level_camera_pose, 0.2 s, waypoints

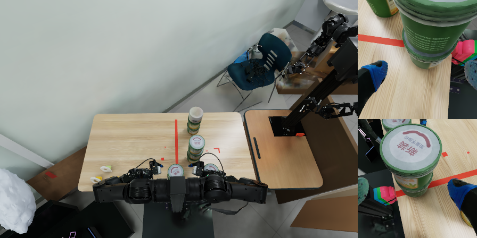R 75 1122 291, -84 50 21, 25 1 97, 94. L -72 1193 307, 79 59 17, 20 2 -98, 94. Camera 1322, 2 86 51, 100 -2 0
R519781323416550521525501597094 L482798327579559517520502402094

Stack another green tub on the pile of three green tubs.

R519781323416550521525501597095 L484794322563573526538500408095
